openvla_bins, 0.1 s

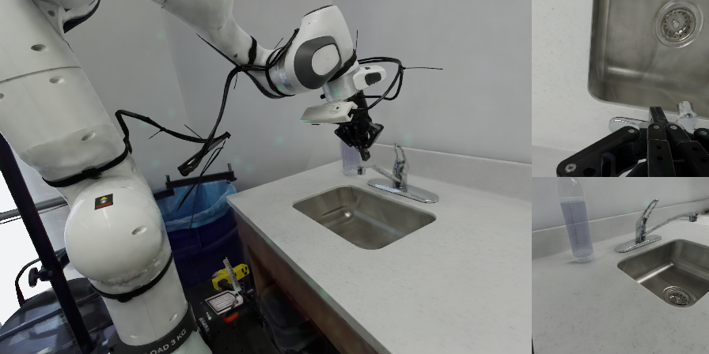R 251 -54 670, 43 80 42, -55 -14 82, 0. Camera 395, -16 -94 -31

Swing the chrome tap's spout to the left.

131 128 129 129 128 127 0
